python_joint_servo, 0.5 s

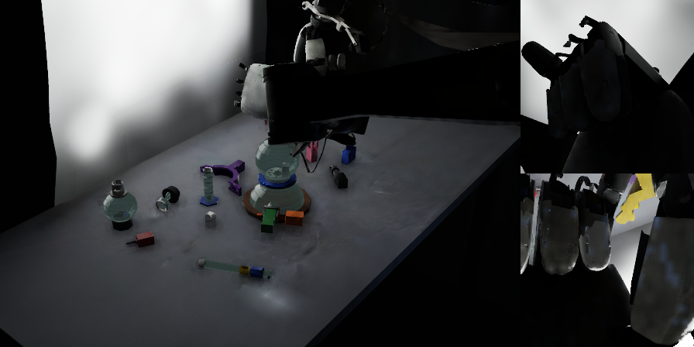R joints 0 -85 97 -8 -77 8, 469 -65 198, -9 87 -48, -43 41 81, 16, tips 44 94 67, 45 52 72, 27 74 5, 40 74 -9, 51 73 -27. L joints 30 -76 50 112 78 -117, 490 9 236, 46 -85 25, 87 48 5, 23, tips 35 -97 68, 35 -47 70, 12 -75 5, 24 -76 -10, 38 -77 -26. Camera -248 942 737, 56 -66 -51, -76 -65 0
right.servo_j([0.004, -1.483, 1.688, -0.140, -1.344, 0.134])
right.gripper.move(0.016)
right.move_thumb(0.044, 0.094, 0.067)
right.move_index(0.045, 0.052, 0.072)
right.move_middle(0.027, 0.074, 0.005)
right.move_ring(0.040, 0.074, -0.009)
right.move_little(0.051, 0.073, -0.027)
left.servo_j([0.532, -1.318, 0.865, 1.951, 1.353, -2.045])
left.gripper.move(0.023)
left.move_thumb(0.035, -0.097, 0.068)
left.move_index(0.035, -0.047, 0.070)
left.move_middle(0.012, -0.075, 0.005)
left.move_ring(0.024, -0.076, -0.010)
left.move_little(0.038, -0.077, -0.026)

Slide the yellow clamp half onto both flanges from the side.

right.servo_j([0.004, -1.481, 1.686, -0.140, -1.345, 0.135])
right.gripper.move(0.000)
right.move_thumb(0.044, 0.095, 0.067)
right.move_index(0.045, 0.051, 0.072)
left.servo_j([0.505, -1.347, 0.884, 1.933, 1.354, -2.018])
left.gripper.move(0.000)
left.move_thumb(0.036, -0.088, 0.065)
left.move_index(0.034, -0.055, 0.067)
